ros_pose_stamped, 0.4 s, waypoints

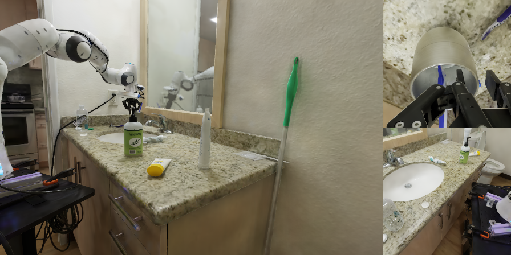R 831 99 100, 25 18 -95, -34 94 9, 34. Camera -282 -843 221, 91 39 -15, 40 -92 4
pose: {position: {x: 0.8309, y: 0.0992, z: 0.0996}, orientation: {x: -0.163, y: 0.974, z: 0.067, w: 0.140}}
gripper: {position: 0.0339}

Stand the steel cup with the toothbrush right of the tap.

pose: {position: {x: 0.8352, y: 0.1015, z: 0.0988}, orientation: {x: -0.154, y: 0.975, z: 0.070, w: 0.146}}
gripper: {position: 0.0195}
